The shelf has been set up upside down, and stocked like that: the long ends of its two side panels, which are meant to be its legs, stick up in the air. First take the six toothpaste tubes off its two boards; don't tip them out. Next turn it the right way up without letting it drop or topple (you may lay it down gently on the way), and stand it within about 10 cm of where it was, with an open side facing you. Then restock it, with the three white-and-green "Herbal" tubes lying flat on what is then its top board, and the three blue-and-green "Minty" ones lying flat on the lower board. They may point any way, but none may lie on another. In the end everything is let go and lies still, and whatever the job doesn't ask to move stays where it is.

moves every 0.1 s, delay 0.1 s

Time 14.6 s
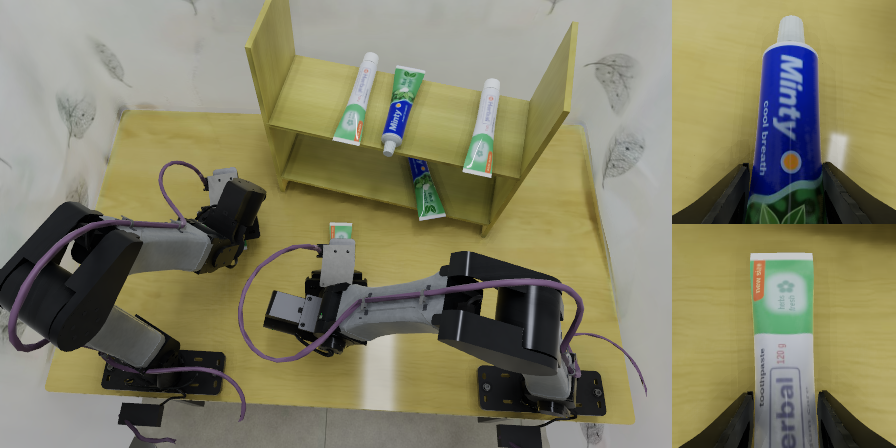C566 R498717317504571571600499496033 L445718350483573566598505520037

R496524501 L508506513508500495500
R498518501 L507501510506500496500
R500513500 L505500505503500497500
R502511500500500499520 L504500502501500498529
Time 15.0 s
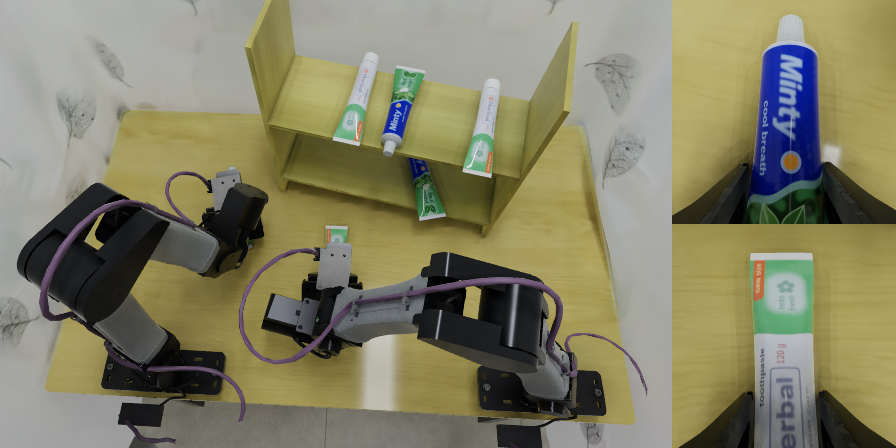C566 R496721318503570571600501495033 L446721353484569571598501520037

R503511500500500499520 L503500501500500498529
R504511499499500498512 L503500501500500498517
R505512498 L503501500
R505508497498499497500 L503496500
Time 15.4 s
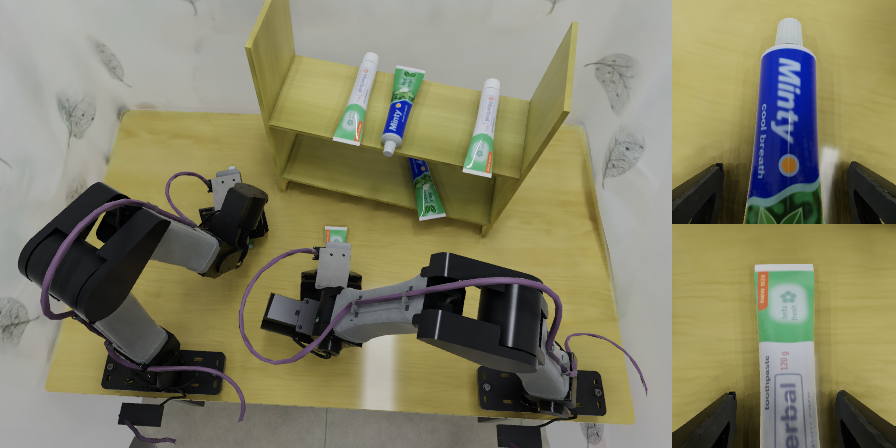C566 R495720319502569572600503495051 L446721353485568571598500520064

R505502496498499497500 L503492499
R505487494498499497500 L504479498
R505472493 L505465498
R512463496499498499500 L511452498500501498500
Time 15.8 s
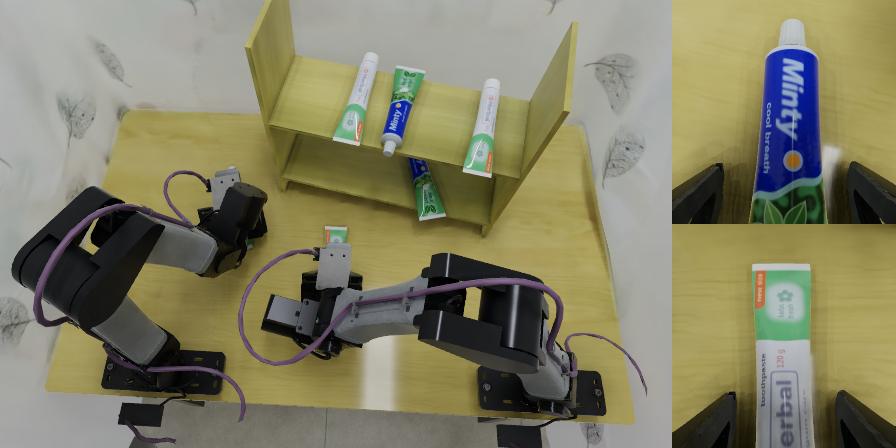C566 R496719318503569572600501495051 L446718352485569571598501521064

R518461500501497500500 L515448496499502499500
R527475504502496499517 L523457491497504501496
R536491506502495495517 L526466488495505502500
R532502506501495494510 L522477487494504503500
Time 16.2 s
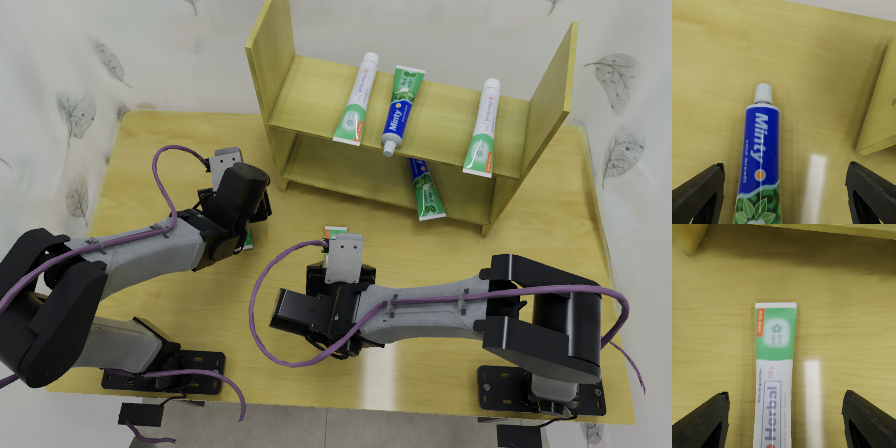C566 R501706317498567574600505498063 L452702354490566575599496517062

R525502508501495496500 L523476489495503502500
R519499509502495499500 L525471490497504501500
R520498509502495500500 L530465492498505500500
R515498508502496500500 L523470494499503500500
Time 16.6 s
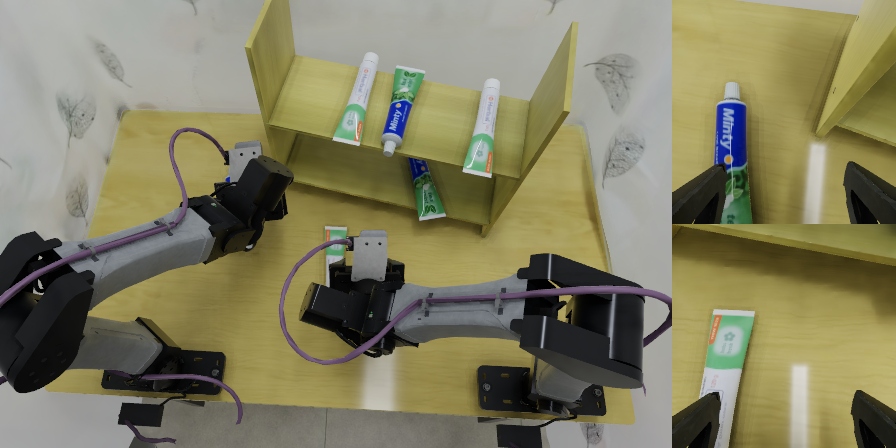C566 R511706319499566576600500501068 L461695352493569572599499510061

R515499507502495500500 L522470493499503501500
R516499507502494500500 L523471492498503501500
R521499507502494500500 L529467491498505501500
R515499507501495501500 L523474493499504501500
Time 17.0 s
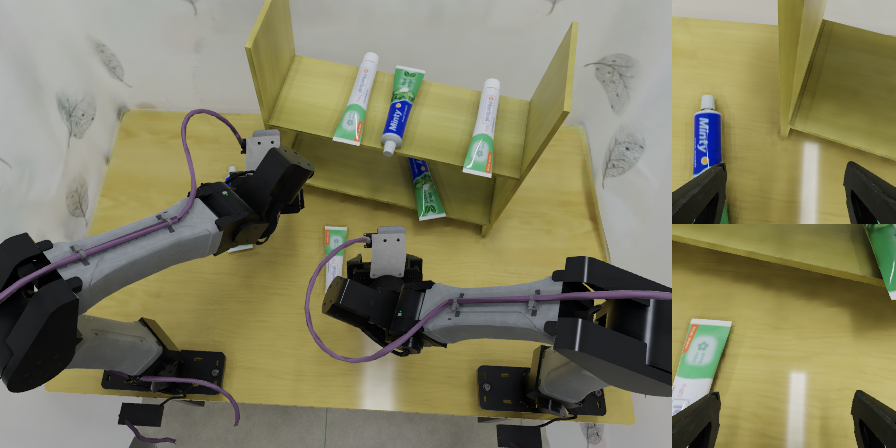C566 R518704321497563578600500504068 L471685351498568573600498504061

R512498507501495501500 L521477492498504502500
R514500506501494501500 L522478492497504503500
R519501506501493501500 L529471493498505502500
R513501504500493501500 L524475494499504502500
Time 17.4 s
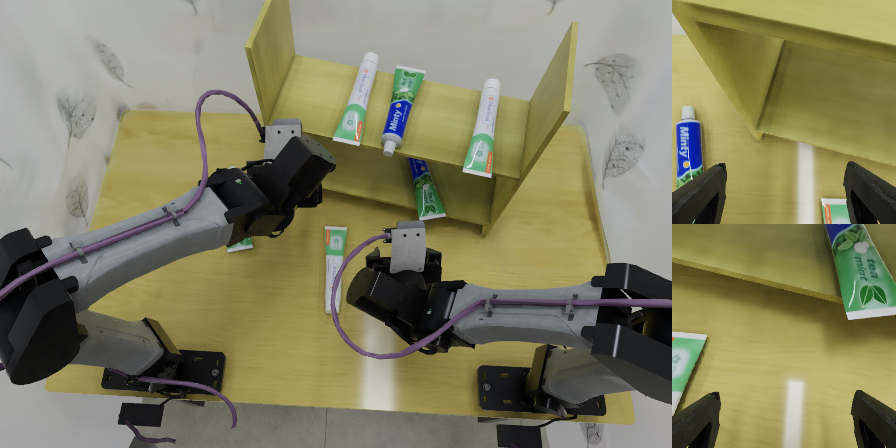C566 R525702323496560580600499505068 L479677350503568573600498498061

R510500505500493501500 L522475493499504502500
R510500505500492502500 L522476492498505503500
R516502505500492501500 L529471492499506502500
R511502504499492501500 L523475493499505502500
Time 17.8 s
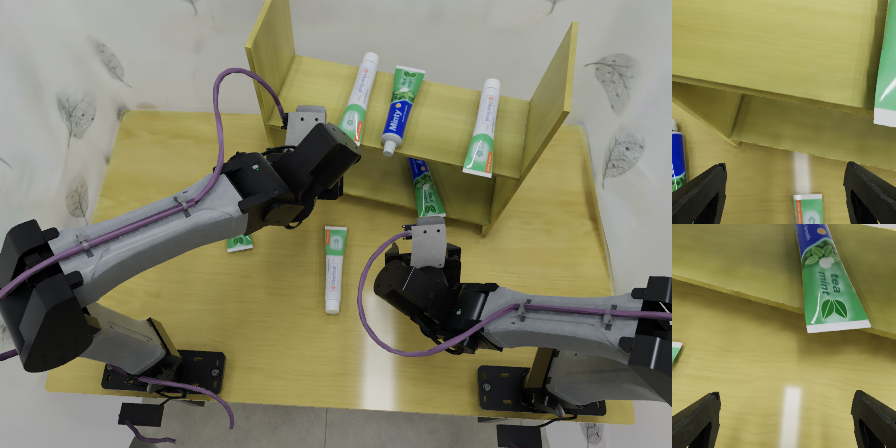C566 R533701325495558582600499507068 L488669349507568573600498492061

R507501504499491502500 L523476492499505502500
R507501505500490502500 L523476493498505503500
R511501506500490502500 L529471492498507503500
R506501505500491502500 L523476492499506502500
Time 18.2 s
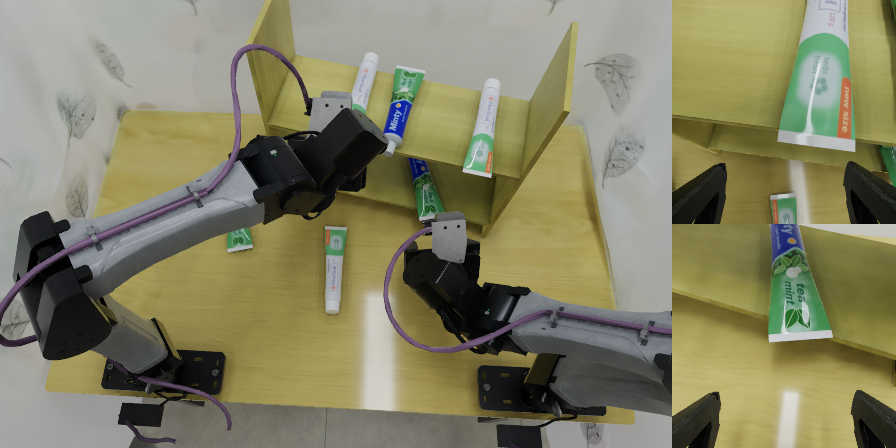C566 R540700327493556582600499509068 L498661349512568573599497487061

R498502509500491502500 L522477491499506503500
R493505513500491502500 L523478491498507504500
R493507517500491502500 L529474492498508503500
R492507513499492502500 L520481491498506503500
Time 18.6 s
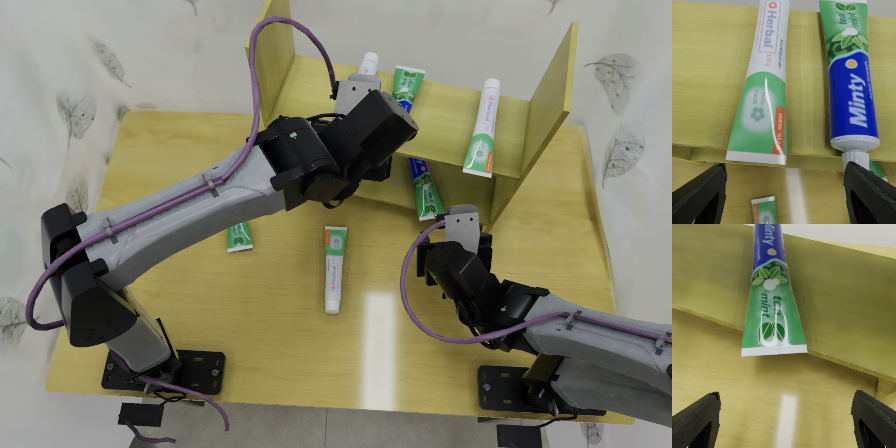C566 R544700331492555583599498511068 L507652349516567573598496481061

R488505510499491503500 L516486491498506503500
R485503509500492503500 L515490492497506504500
R486503509500493503500 L516491493497506503500
R487502507500494503500 L514497497497505503500
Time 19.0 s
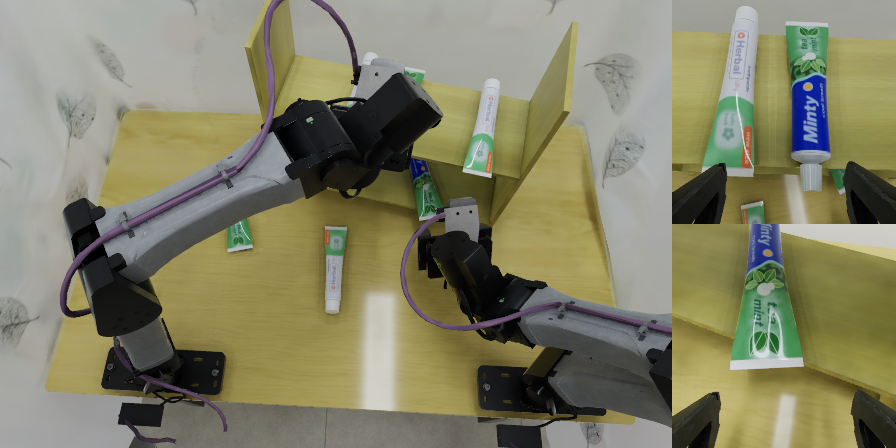C566 R544702334491556582599497513069 L513647349519566572597497477061

R487498505500494504500 L510504498497504503500
R487497504501494505500 L508507501498504502500
R488498504500494504500 L507507502498504502500
R489498504500495504500 L507503502498503500500
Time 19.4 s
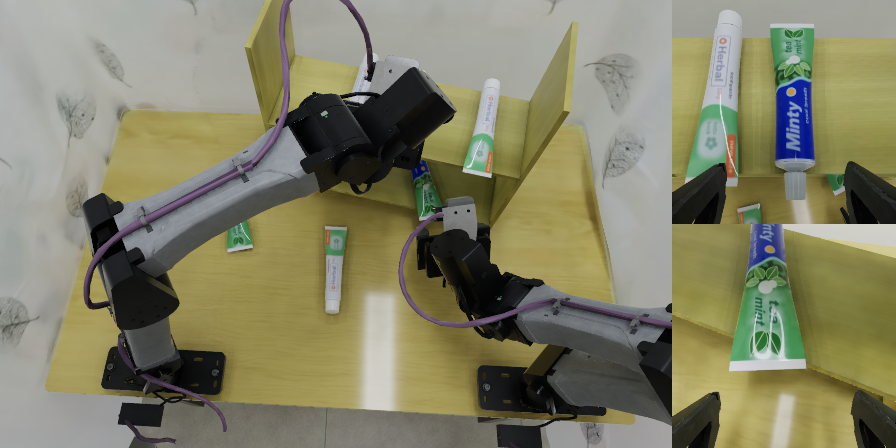C566 R544703334490556582599497514069 L516647350519567571597499475061

R489499503500495504500 L507504503
R489499503500495504500 L506505505
R489498503500495504500 L506503505
R489499503500495504500 L505501505
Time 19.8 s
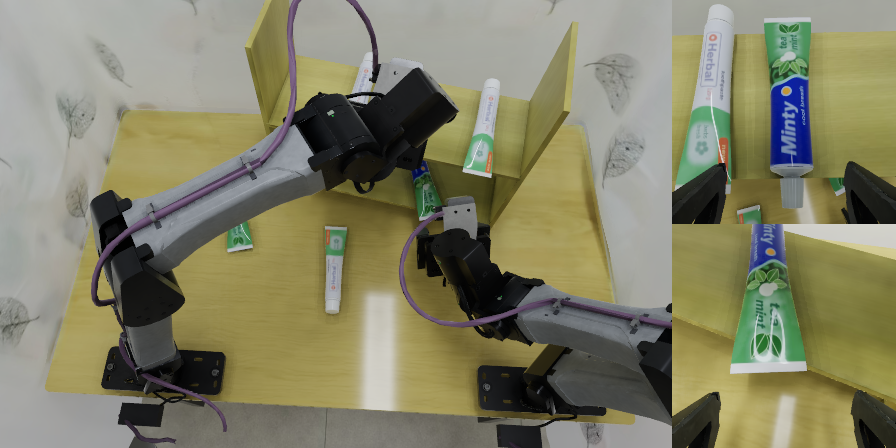C566 R544702334490556582599497514069 L517650351519569570596500473061

R489499503500495504500 L505500502
R489499503500495504500 L504501501
R490499503500495503500 L503501499
R490499502500495503500 L503501499
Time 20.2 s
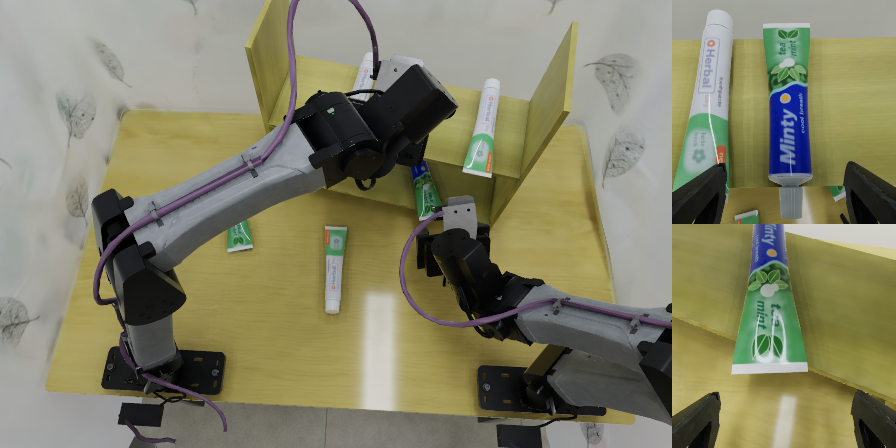C566 R544702335489556582599498514069 L518650352520568571596499473061

R491499502500496503500 L502501499
R492499502500496503500 L502501499
R492499502500496503500 L502501499
R493500501500497502500 L502501499
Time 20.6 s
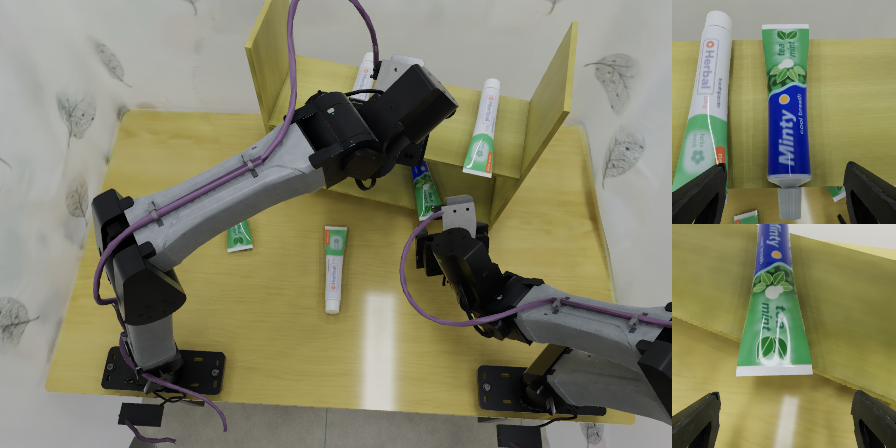C566 R543702335488556582599498515069 L518650352520568571596499473061

R493500501500497502500 L502501499
R493500501500497502500 L502501499
R494500502500497502500 L502501499
R494500501500497502500 L502501499
R494500501500497502500
